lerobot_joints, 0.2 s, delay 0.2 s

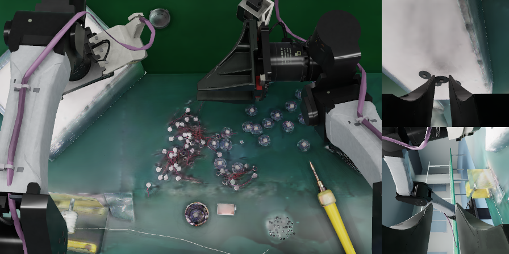R joints 12 137 92 42 -79 90, 456 22 176, -1 100 -1, -3 -1 -100, 33. L joints -4 142 131 -69 -1 64, 508 251 62, 19 0 -98, -91 -39 -17, 19. Camera 166 51 945, 29 -1 -96, -1 -100 1
{"right_j1.pos": 11.6, "right_j2.pos": 136.6, "right_j3.pos": 92.5, "right_j4.pos": 42.1, "right_j5.pos": -78.7, "right_j6.pos": 89.7, "right_grip.pos": 38, "left_j1.pos": -3.6, "left_j2.pos": 141.5, "left_j3.pos": 131.1, "left_j4.pos": -69.1, "left_j5.pos": -0.7, "left_j6.pos": 63.7, "left_grip.pos": 22}

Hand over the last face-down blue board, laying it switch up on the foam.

{"right_j1.pos": 11.6, "right_j2.pos": 136.6, "right_j3.pos": 92.5, "right_j4.pos": 42.1, "right_j5.pos": -78.7, "right_j6.pos": 89.7, "right_grip.pos": 37, "left_j1.pos": -4.0, "left_j2.pos": 142.4, "left_j3.pos": 131.5, "left_j4.pos": -69.3, "left_j5.pos": -1.0, "left_j6.pos": 63.4, "left_grip.pos": 8}
